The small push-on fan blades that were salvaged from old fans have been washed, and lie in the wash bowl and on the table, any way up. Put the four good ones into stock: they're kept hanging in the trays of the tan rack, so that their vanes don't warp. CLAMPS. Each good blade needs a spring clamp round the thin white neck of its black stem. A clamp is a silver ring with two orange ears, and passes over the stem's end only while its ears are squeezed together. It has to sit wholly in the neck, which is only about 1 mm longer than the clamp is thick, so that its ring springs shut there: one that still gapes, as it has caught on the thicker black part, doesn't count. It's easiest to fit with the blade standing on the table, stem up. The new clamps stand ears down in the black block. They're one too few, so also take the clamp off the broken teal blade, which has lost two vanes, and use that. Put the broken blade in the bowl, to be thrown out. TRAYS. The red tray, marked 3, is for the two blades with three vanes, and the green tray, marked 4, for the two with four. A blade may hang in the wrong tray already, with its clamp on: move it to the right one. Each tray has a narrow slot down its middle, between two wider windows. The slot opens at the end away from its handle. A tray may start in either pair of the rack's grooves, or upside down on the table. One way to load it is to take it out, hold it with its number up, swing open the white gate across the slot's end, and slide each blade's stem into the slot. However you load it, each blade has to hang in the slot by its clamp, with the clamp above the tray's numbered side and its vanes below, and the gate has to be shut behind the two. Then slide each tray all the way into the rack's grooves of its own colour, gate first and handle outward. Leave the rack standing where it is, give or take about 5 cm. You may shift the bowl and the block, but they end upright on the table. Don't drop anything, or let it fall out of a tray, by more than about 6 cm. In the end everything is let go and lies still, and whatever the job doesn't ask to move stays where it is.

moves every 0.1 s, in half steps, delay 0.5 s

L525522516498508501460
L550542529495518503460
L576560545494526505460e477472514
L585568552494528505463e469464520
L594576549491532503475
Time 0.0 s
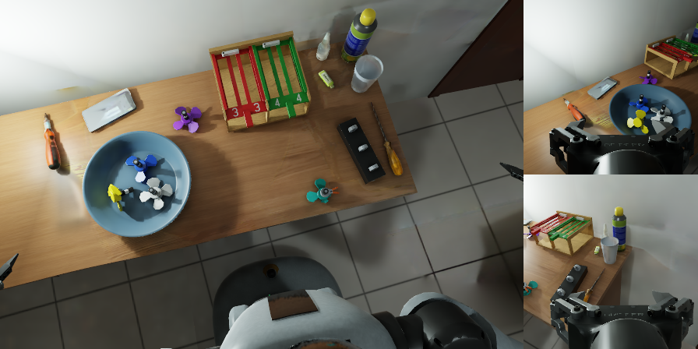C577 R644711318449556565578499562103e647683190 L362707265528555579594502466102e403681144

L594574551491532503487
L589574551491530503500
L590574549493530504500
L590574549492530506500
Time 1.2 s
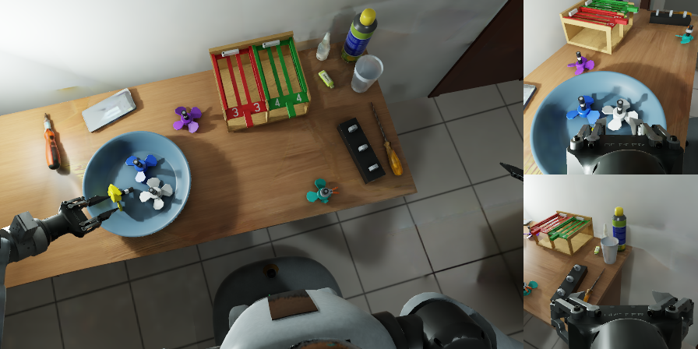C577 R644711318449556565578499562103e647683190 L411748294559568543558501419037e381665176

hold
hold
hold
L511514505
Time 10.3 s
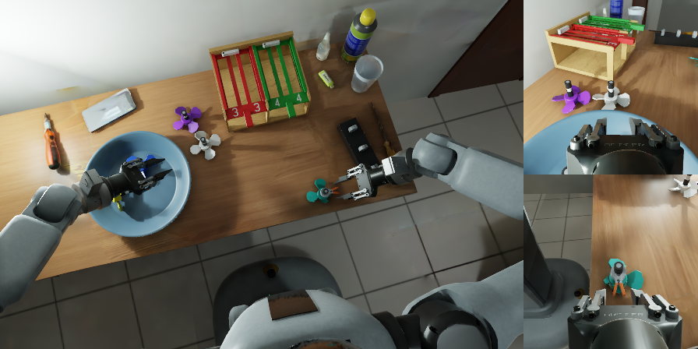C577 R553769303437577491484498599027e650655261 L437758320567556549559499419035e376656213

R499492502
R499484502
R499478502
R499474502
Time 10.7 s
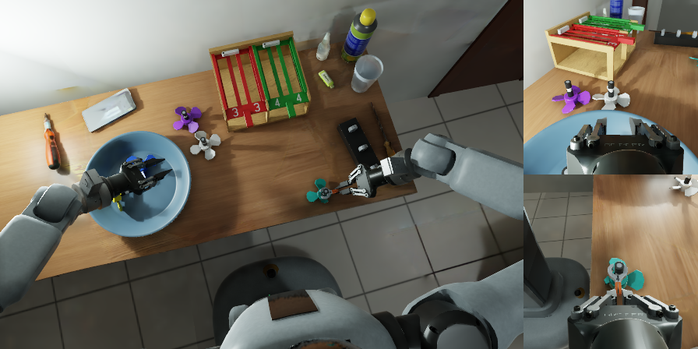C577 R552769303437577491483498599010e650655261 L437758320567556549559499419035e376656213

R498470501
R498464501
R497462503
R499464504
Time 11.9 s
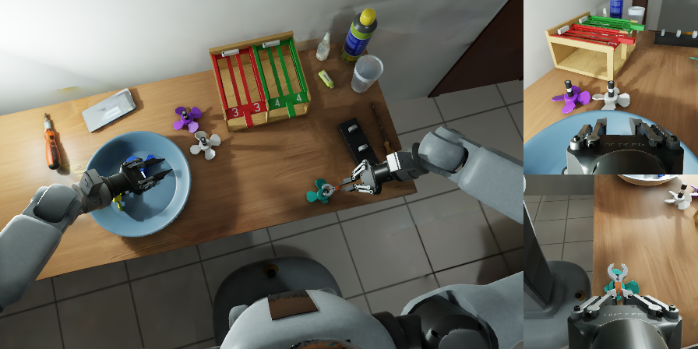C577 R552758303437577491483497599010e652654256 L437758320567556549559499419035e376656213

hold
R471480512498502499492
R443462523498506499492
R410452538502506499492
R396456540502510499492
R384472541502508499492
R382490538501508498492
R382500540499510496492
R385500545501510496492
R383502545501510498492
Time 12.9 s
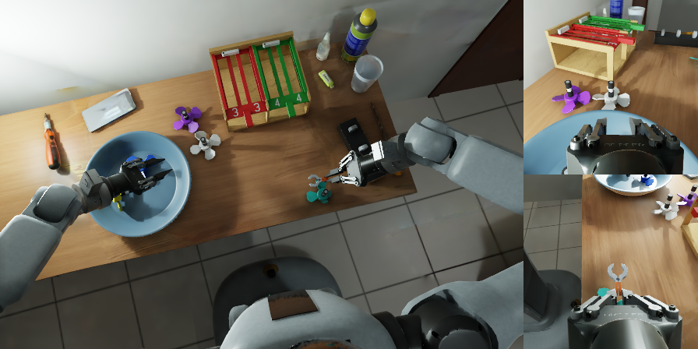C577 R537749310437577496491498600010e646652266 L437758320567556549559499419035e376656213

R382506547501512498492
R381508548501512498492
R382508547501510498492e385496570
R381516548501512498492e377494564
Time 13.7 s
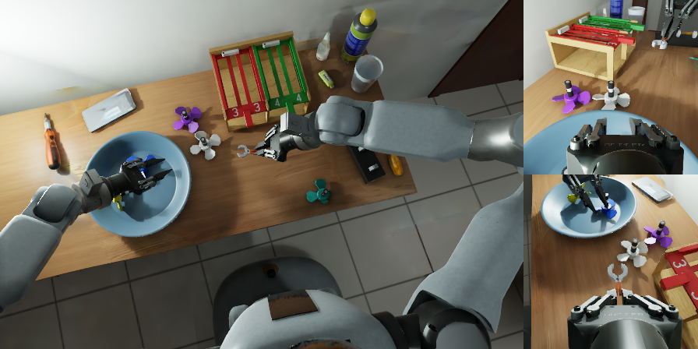C577 R489748328439579506509499600009e613651300 L437758320567556549559499419035e376656213

R487536515
R503518509
R501510502
R500504500
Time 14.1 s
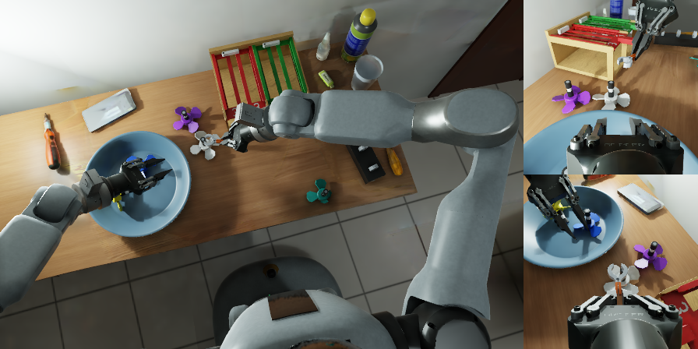C577 R467754336441580510516499599009e593652309 L437758320567556549559499419035e376656213

R500504500
R500504500
R500504500
R500504500
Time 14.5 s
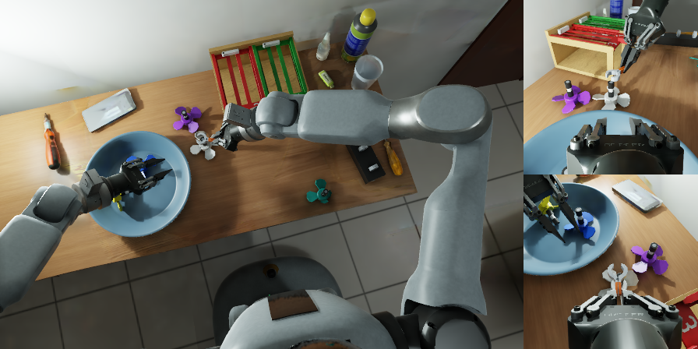C577 R465758338441580512517498599009e585653311 L437758320567556549559499419035e376656213

hold
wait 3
R501504504499500498492
R504508507497500495492
R504508507497500495492
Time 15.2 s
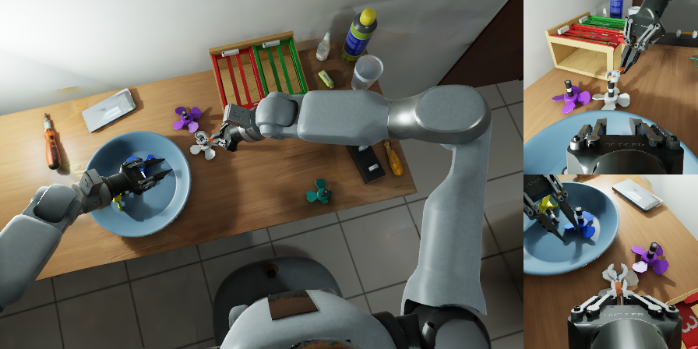C577 R465758338442580512517497599009e585653311 L437758320567556549559499419035e376656213

R503508505e477476501
R503510503499500498492e475474501
R505506506
R501504504
R499506502
R500512500
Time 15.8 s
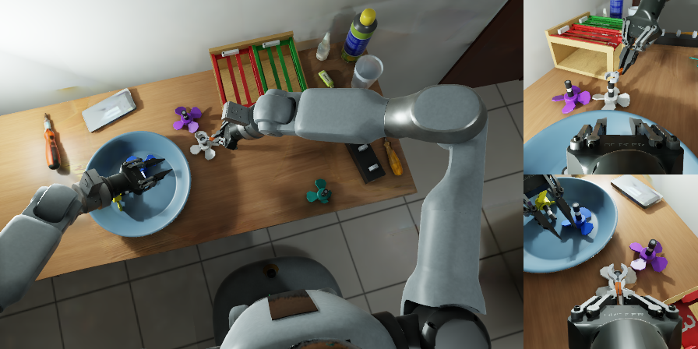C577 R466760339443582511517499599009e583652311 L437758320567556549559499419035e376656213

R501514498
R501514498e487498500
R500508500e487494500
R501508502
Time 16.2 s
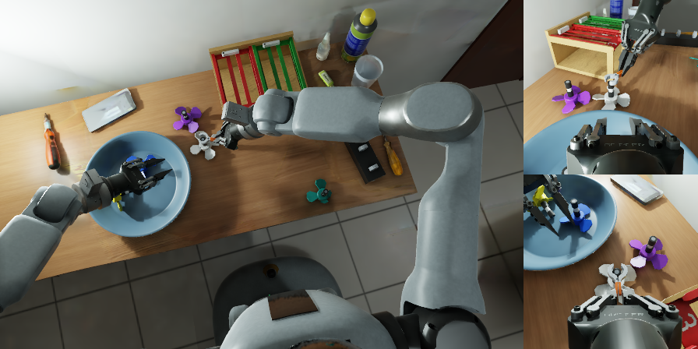C577 R466762340444582511516498599009e580650311 L437758320567556549559499419035e376656213

R501508504
R499510502
R500512500
R500510500
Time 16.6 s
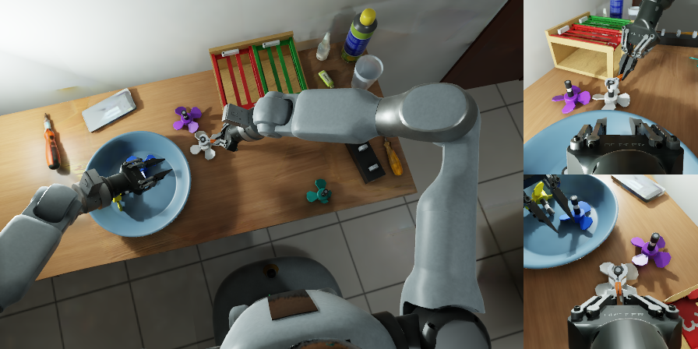C577 R466765339445583510516499599009e579651312 L437758320567556549559499419035e376656213

R502512501
R502508501
hold
hold
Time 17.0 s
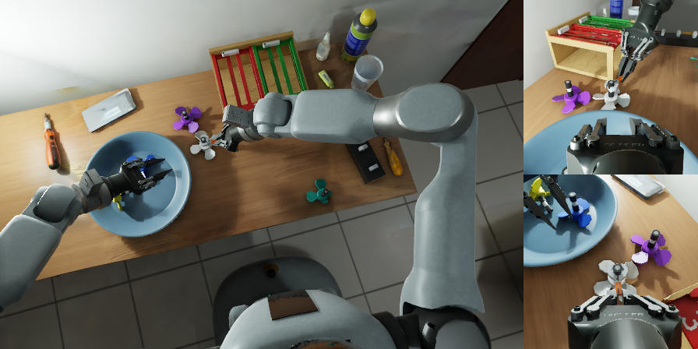C577 R466766339444582511516498599009e578651312 L437758320567556549559499419035e376656213

hold
R498500501500500500526
R498500501500500500526
R500500500498500499520
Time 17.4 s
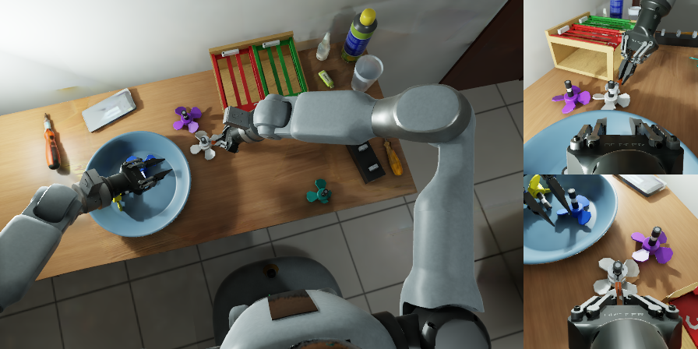C577 R466768339445583511516499599009e578652312 L437758320567556549559499419035e376656213

R501500498498500499505
hold
hold
hold
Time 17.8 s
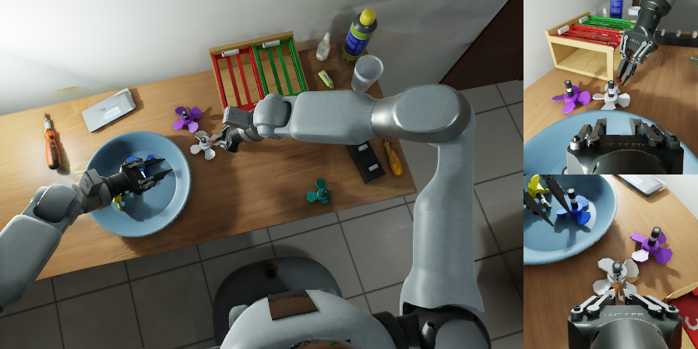C577 R466768340445583511516498599029e578652312 L437758320567556549559499419035e376656213

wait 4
R506474500
R513448498
R527416500
R538406497
R565406492502492501500
R585412488502488501500
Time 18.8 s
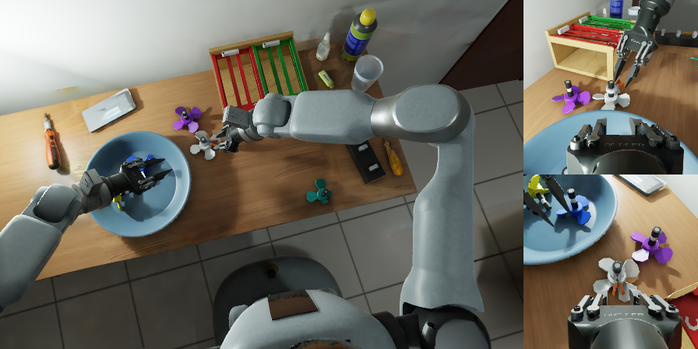C577 R467767339445583510516499599034e579650311 L437758320567556549559499419035e376656213

R609430490502486501500
R617444485502484501500e592442448
R623466484500486500500e591458446
R626478483500484500500
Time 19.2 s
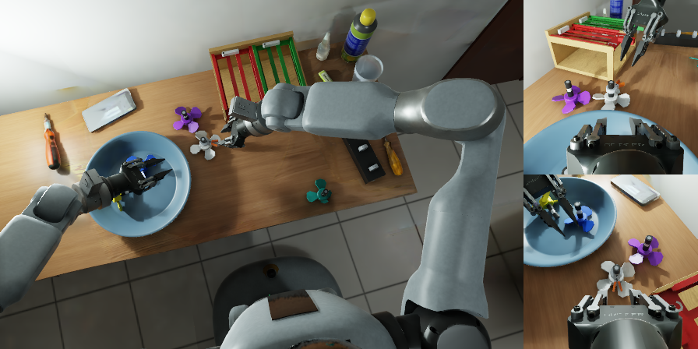C577 R474750337444583508514499599034e589640308 L437758320567556549559499419035e376656213

R628488483499484502500
R630490484499486502500
R630494484500486500500
R628496483502484501500
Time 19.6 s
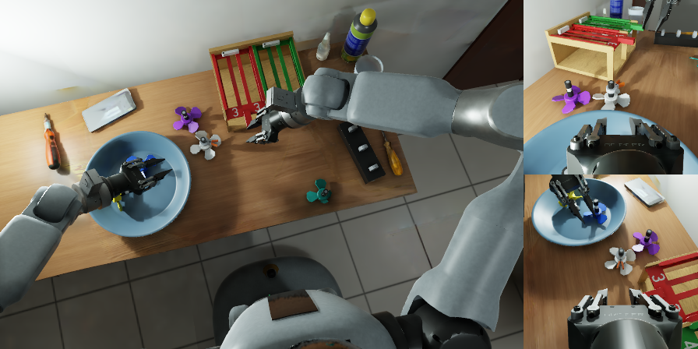C577 R497738335444582502502499600034e607630299 L437758320567556549559499419035e376656213

R626500483501484502500e577524435
R627504485499486502500e571532435
R626506489499488502500
R626508489501486502500
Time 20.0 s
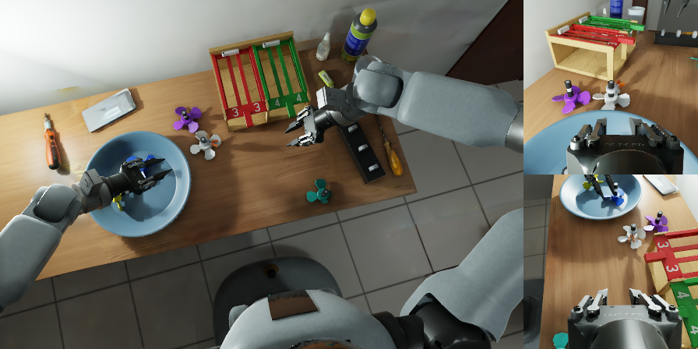C577 R523737330443582495489499599034e624629287 L437758320567556549559499419035e376656213

R624522489502486501500
R624534489500488500500
R612556489500488500500
R607574492500490500500
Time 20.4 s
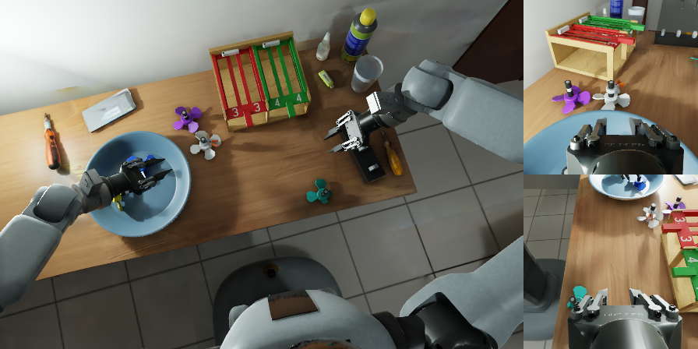C577 R548737326444582487476499597034e637633275 L437758320567556549559499419035e376656213

R586572486498492499500e509536498
R568560489498494499500e506530502
R532530497
R515510500
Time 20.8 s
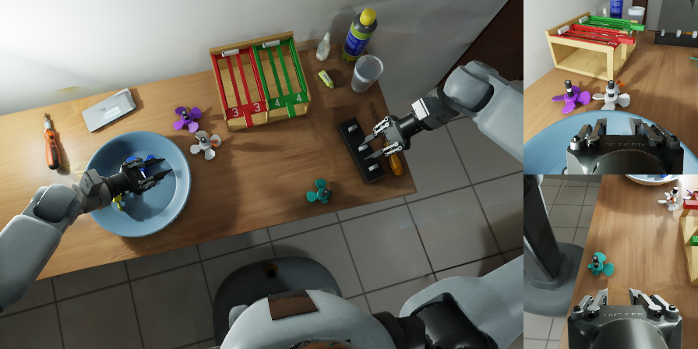C577 R572743323445581482465497594034e644639268 L437758320567556549559499419035e376656213

hold
hold
hold
R492518498502500501500
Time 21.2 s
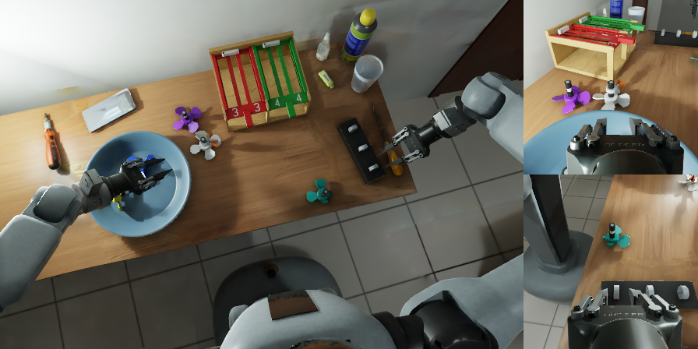C577 R585755321446581478460499592034e645643268 L437758320567556549559499419035e376656213

R483536495504502501500
R475544486
R476542482
R481532486
R486524490
R492512493500498500467
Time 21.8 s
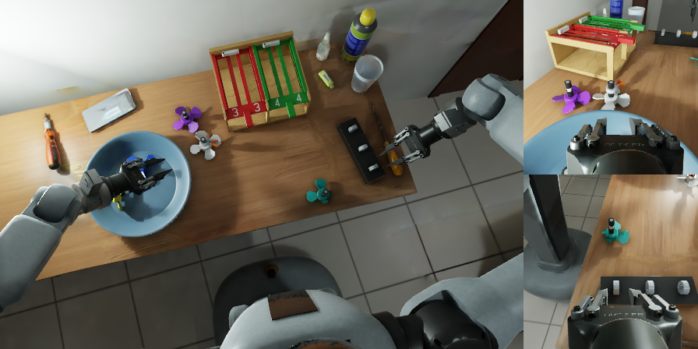C577 R584758322445581480461496592034e645644269 L437758320567556549559499419035e376656213

R497504495500498500467
R496500499502500501478
R498500499502500501491
R498500499500500500491
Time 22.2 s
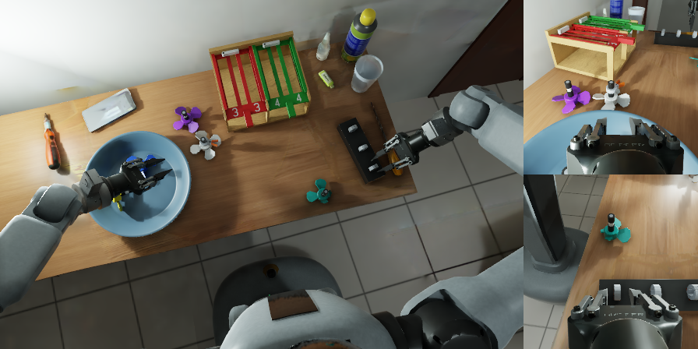C577 R580765320445581480461496592034e644645271 L437758320567556549559499419035e376656213

R498500499500500500491
R498488499
R500476500
R498460499
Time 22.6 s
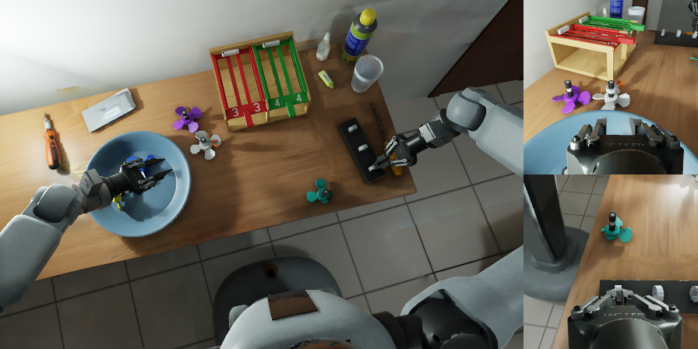C577 R580765319445581480460496592010e643646271 L437758320567556549559499419035e376656213

R498450499
R498446501
R498446501
R498466501
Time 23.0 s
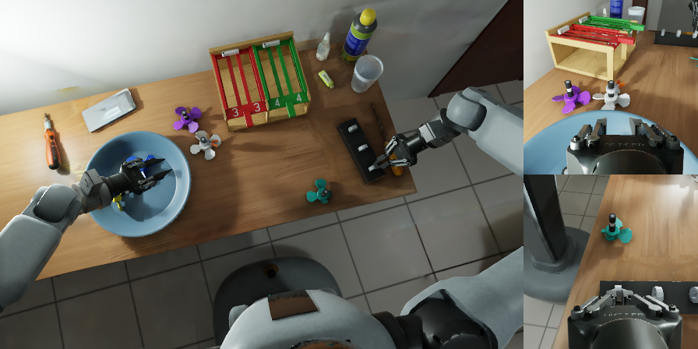C577 R580763319446582480460496592010e644645270 L437758320567556549559499419035e376656213

R498486501e507508490
Re504510495
hold
hold
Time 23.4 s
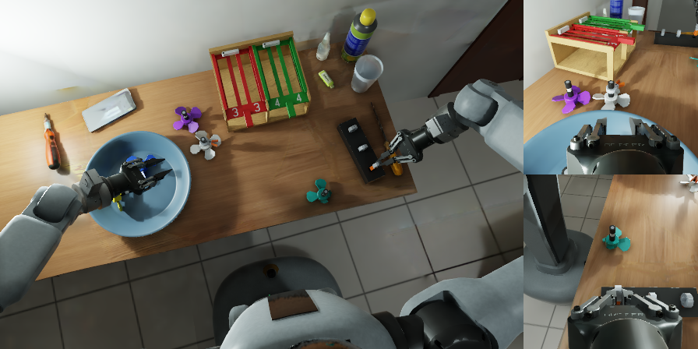C577 R580753319446582480460496592010e646644266 L437758320567556549559499419035e376656213

hold
R464490502487514509491 L532478499509504498500
R429478508474528517491 L563458500518506497500
R403470517465538521491 L594438499524510495500
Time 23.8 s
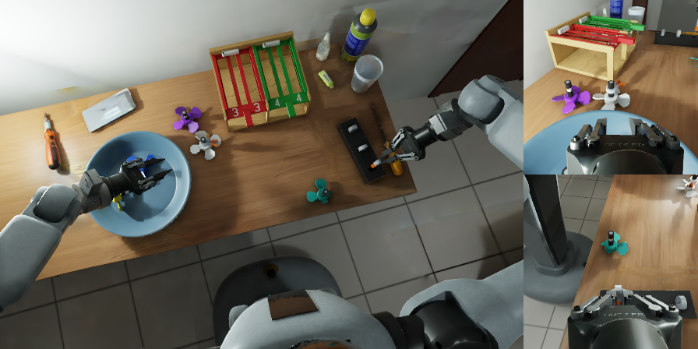C577 R580751319445581480460496592010e647644264 L437758320567556549559499419035e376656213

R387466521460546524491 L611428497529510494500
R382466519459546525491 L618422495529512492500
R382466517459546527491 L619424493529512492500
R379466514456546529491 L616426495529512492500
R378466512456544529491 L617428491529512492500
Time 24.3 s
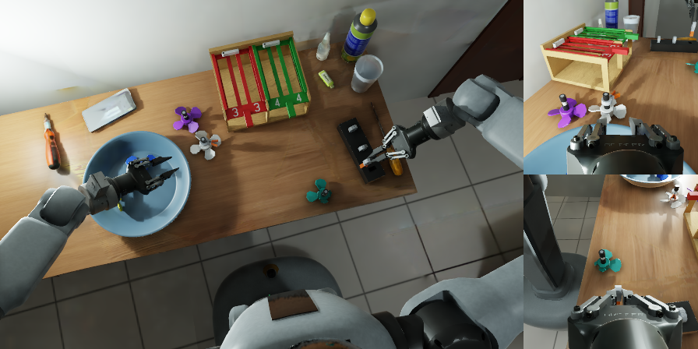C577 R566746321433571479478508597010e645645268 L447751321570549552556508418035e376656212

R376464509459544527491 L606450502523508494500
R375464507459544527491e497536510 L599470512516508496500
R374462504456544529491e494538515 L568492518507506498500
R374460504456544529491 L542504521
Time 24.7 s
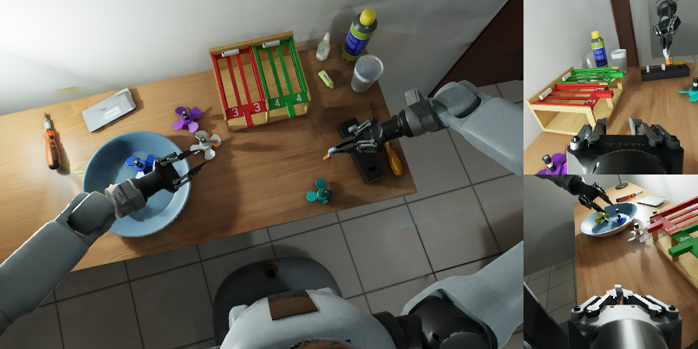C577 R541738326414549488509537592010e642648274 L470736321576534556551524417035e376656213

R396468500466534523491 L514508515e511488534
R416474494473524519491 L503502505e505486518
R457488498486512511491 L496502501
R481496492
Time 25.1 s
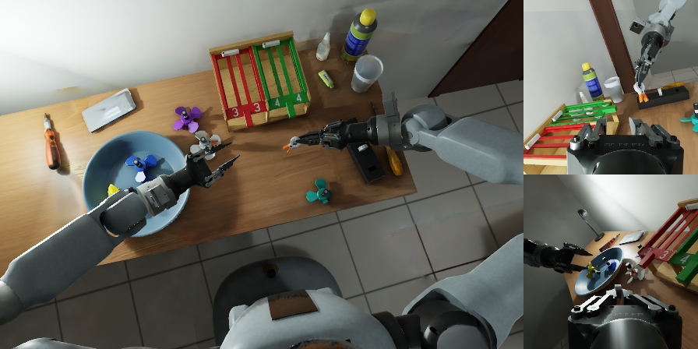C577 R517730331405529509528567569010e640653278 L489728323580524555547532418035e377656223

hold
hold
hold
L509506511
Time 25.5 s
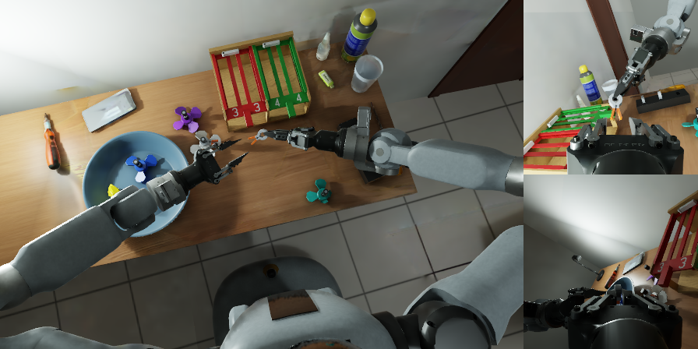C577 R500725332405520523529582549010e637657282 L491729325579525556547532418035e379655229

L520510518
L522510517
Re493484508 L517508513
Re493484508 L508506507500498500464
L503502503500500500464e505492510
